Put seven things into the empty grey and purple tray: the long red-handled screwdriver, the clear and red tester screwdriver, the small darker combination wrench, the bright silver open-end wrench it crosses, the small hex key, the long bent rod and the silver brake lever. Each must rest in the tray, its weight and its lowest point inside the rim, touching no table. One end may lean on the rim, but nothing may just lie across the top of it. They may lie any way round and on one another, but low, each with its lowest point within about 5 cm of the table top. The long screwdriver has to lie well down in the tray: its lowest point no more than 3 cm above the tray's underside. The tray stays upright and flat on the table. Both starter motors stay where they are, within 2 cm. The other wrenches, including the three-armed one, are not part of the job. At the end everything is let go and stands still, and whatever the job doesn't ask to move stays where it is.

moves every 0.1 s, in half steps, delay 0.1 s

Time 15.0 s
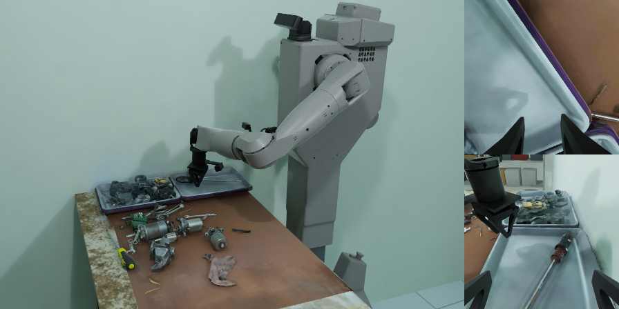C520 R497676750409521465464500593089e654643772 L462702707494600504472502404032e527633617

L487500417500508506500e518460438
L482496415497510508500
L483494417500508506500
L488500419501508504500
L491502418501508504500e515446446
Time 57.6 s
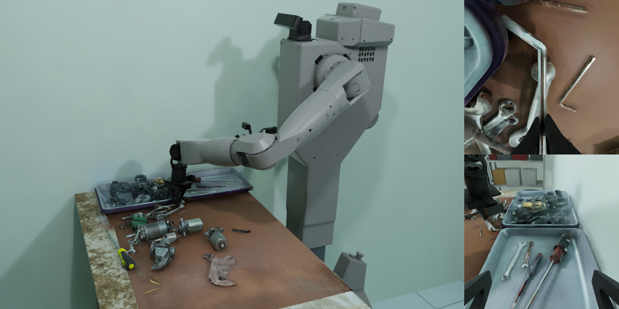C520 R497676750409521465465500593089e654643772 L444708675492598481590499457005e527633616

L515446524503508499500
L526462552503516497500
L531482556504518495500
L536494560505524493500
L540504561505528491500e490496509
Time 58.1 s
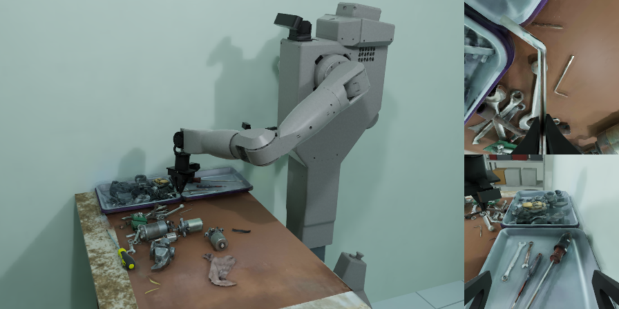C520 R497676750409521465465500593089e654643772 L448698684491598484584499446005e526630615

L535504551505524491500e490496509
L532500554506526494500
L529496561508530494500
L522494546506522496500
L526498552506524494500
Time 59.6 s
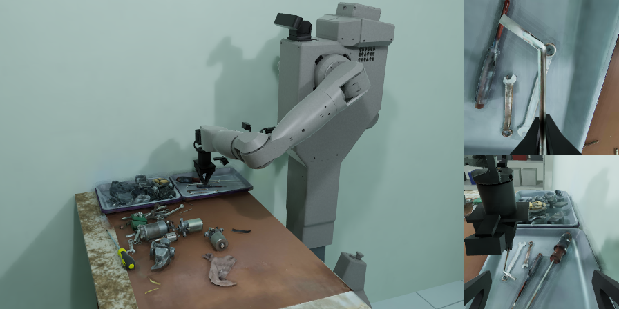C520 R497676750409521465465500593089e654643772 L471707720501600500539499408005e524638627

L502514507
L497516501e514524507
L498520499e516528508
L506522502
L510522501
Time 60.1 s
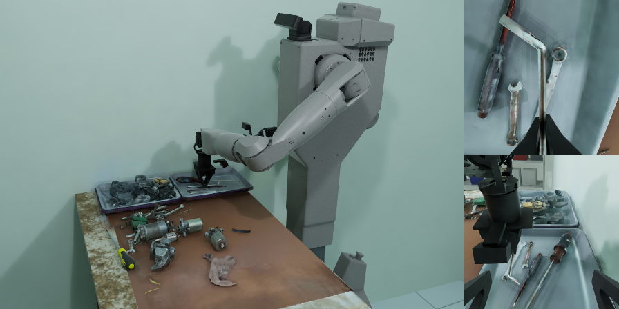C520 R497676750409521465465500593089e654643772 L470710721499600500540500408005e525641629

L504516501
L499514502
L499512502e511518506
L501508503e511516506
L505506504
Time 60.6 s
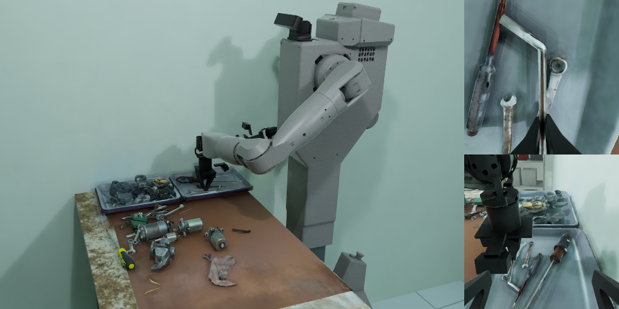C520 R497676750409521465465500593089e654643772 L470714721499600500539500408005e527643630

hold
hold
hold
hold
L502488501500500500523
L501476498500500500523
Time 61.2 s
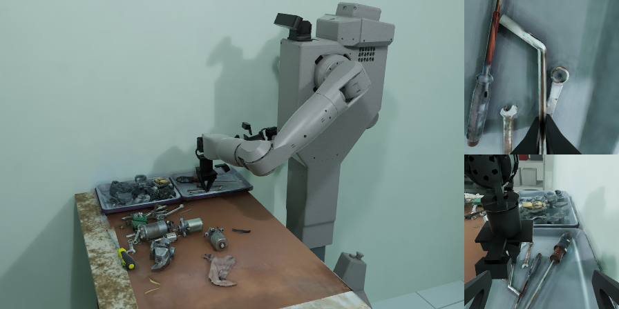C520 R497676750409521465465500593089e654643772 L471714721500600500539500408013e527644630

L494458492500500500515
L487442489
L470450464499492502500
L460464445499484502500
L468480446500484500500
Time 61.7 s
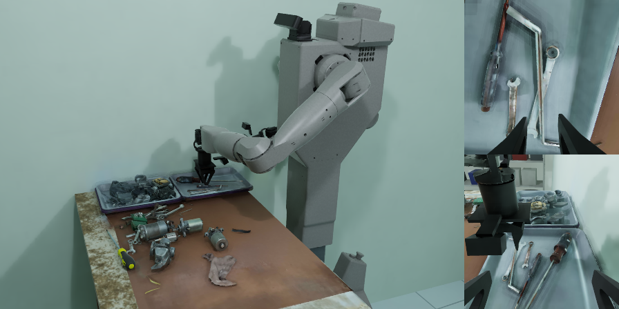C520 R497676750409521465465500593089e654643772 L468703718500600501542501409027e526640627

L467494439498482499500
L463498438498478499500e498474470
L458500434500476500500e497470467
L465492456499486504500
L468496453497484501500
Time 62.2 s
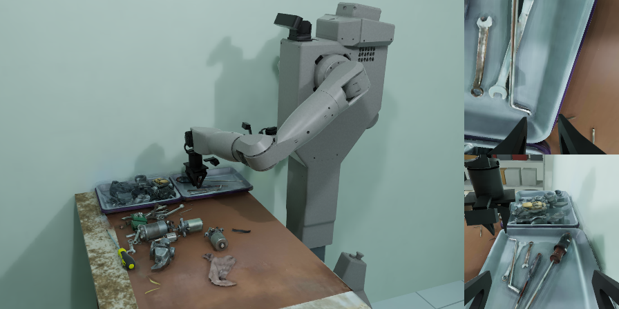C520 R497676750409521465465500593089e654643772 L459702703501600500556500417027e527636620

L464498447500478500500
L458498438500474500500
L474502455499482502500
L473502452498484499500e500482481
L466500447500480500500e497480484
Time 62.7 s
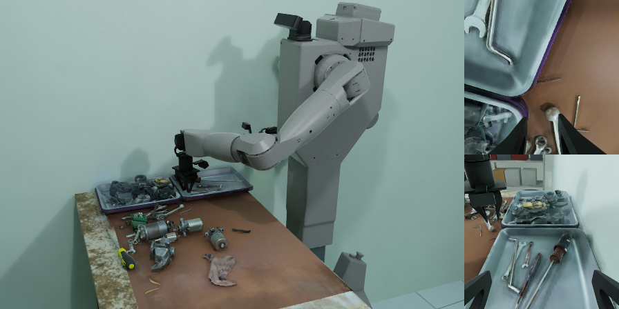C520 R497676750409521465465500593089e654643772 L452702693501600500568500427027e527634617

L456496440499478502500
L467492456499486504500
L468496453499486502500
L466502452500484500500
L466504452500484500500
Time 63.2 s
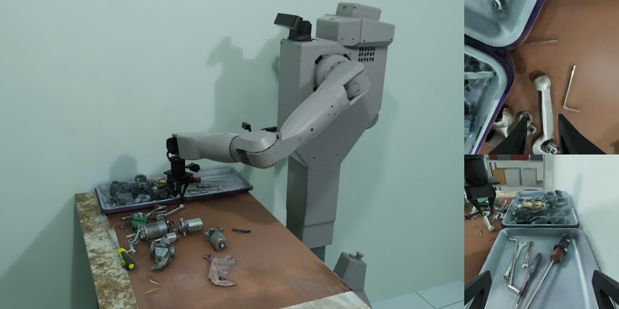C520 R497676750409521465465500593089e654643772 L444702681501600500578499437027e527632614

L478502467500490500500
L485510478
L484514479
L485514478
L491510484
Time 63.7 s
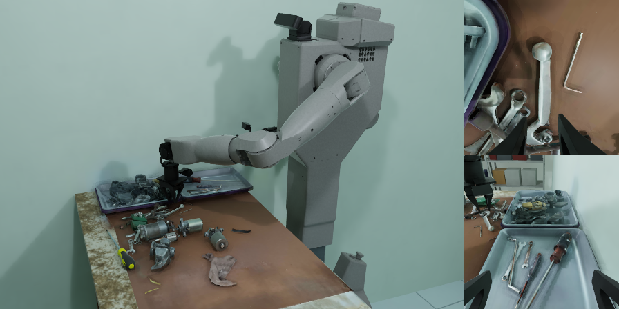C520 R497676750409521465465500593089e654643772 L439705673501600500581499441027e527632614

L496512494
L498514499
L497516501
L499516502
L502518501
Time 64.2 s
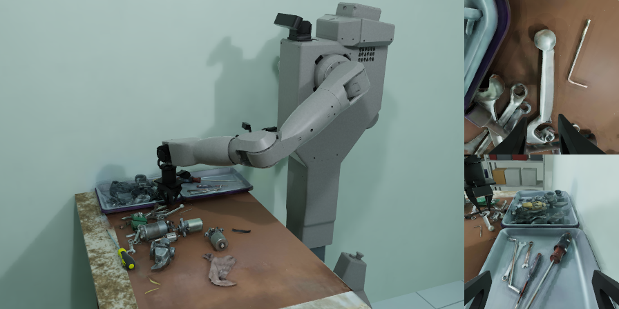C520 R497676750409521465465500593089e654643772 L437707673500600500581500442027e527632615

L502518501
L503512499
L500506500
hold
hold
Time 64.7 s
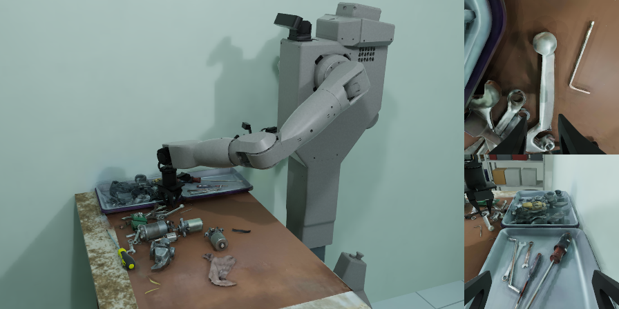C520 R497676750409521465465500593089e654643772 L438709673500600500581500441027e527633616

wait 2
L506510500499504502500
L512518502499508502500
L513518500
L509516499
L503514499
L501510498
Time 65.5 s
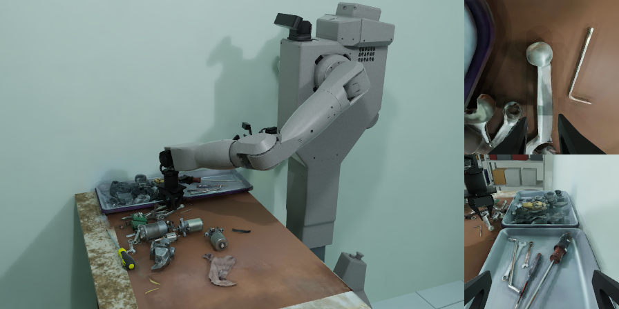C520 R497676750409521465465500593089e654643772 L439712674499600500579501438027e528634616

L501512498
L501516498
L503512499
L504510501
L502508501
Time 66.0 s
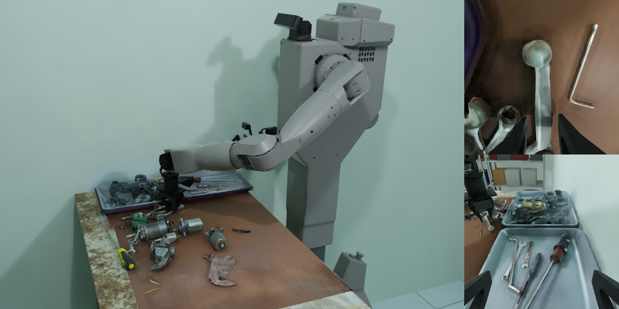C520 R497676750409521465465500593089e654643772 L439714673500600500579500439027e528635616

L499506502
hold
hold
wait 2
L503502499500500500494
L501500498500500500494
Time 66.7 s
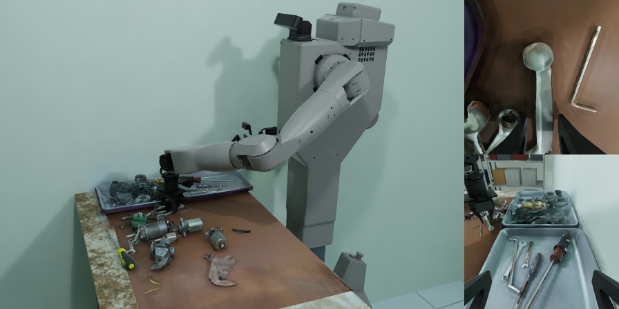C520 R497676750409521465465500593089e654643772 L439715673499600500579500439025e528635617

L500500500500500500488
L500500500500500500488
L500500500500500500490
L500500500500500500491
L500500500500500500495
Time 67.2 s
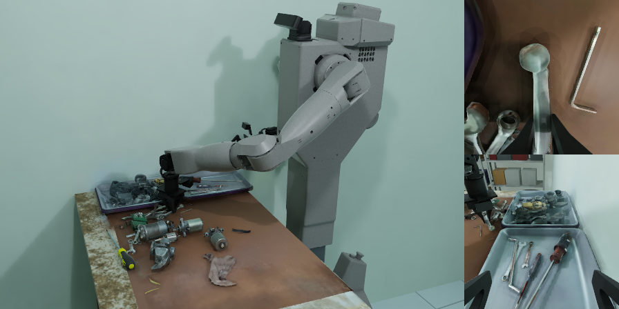C520 R497676750409521465465500593089e654643772 L439715673499600500579500439015e528635617

L500500500500500500495
L500500500500500500495
L500500500500500500504
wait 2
L503484503
L506468506
L510444514
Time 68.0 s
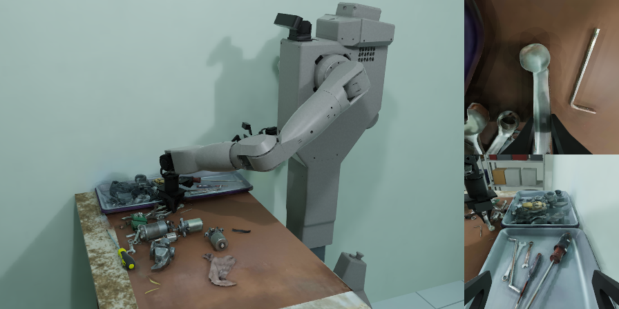C520 R497676750409521465465500593089e654643772 L441714674500600500578500438015e528635616

L511430517
L513434534502502501500
L518450551501506503500
L526468558500508500500
L529482568500514500500
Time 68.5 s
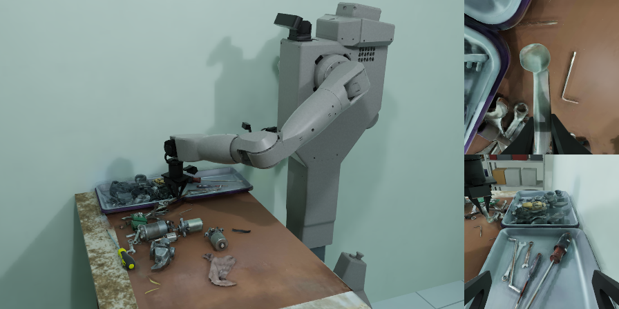C520 R497676750409521465465500593089e654643772 L445701682500600500577500436015e527632614

L531494573500518500500
L533496573500518500500
L520494550500512500500
L521496548500514500500
L527496556500516500500
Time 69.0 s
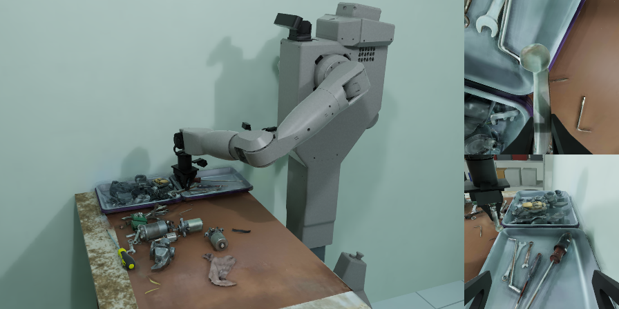C520 R497676750409521465465500593089e654643772 L451701698499600500568500426015e525633619

L531498566500520500500
L524496553500514500500
L522496557500514500500
L525498560500516500500
L530498566500520500500
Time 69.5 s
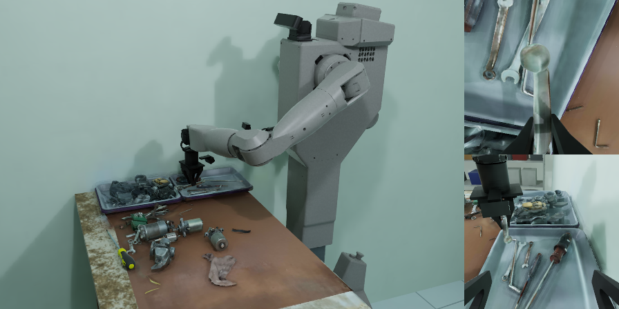C520 R497676750409521465465500593089e654643772 L457701710499600499557500418015e522634625

L524498551501514498500
L522508550501510498500
L522520546500508500500
L521522543500508500500
L520522539500508500500
